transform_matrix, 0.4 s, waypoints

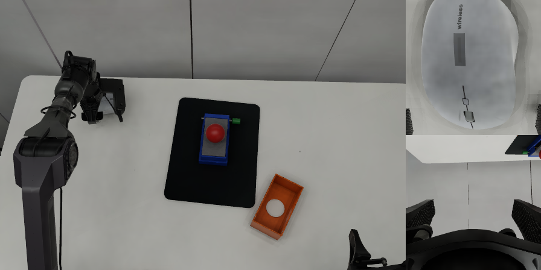R 113 -307 281, 88 -1 -47, 3 100 3, 100. L 533 328 30, 17 13 -98, -97 -14 -19, 88. Camera -11 13 952, 44 0 -90, 1 -100 0
right matrix: -0.471 0.032 0.881 0.113 0.040 0.999 -0.015 -0.307 -0.881 0.028 -0.472 0.281; gripper: 0.100
left matrix: 0.160 -0.973 0.168 0.533 -0.981 -0.138 0.134 0.328 -0.107 -0.186 -0.977 0.030; gripper: 0.088

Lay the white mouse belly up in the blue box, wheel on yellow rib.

left matrix: 0.167 -0.967 0.194 0.542 -0.981 -0.144 0.126 0.330 -0.094 -0.212 -0.973 0.021
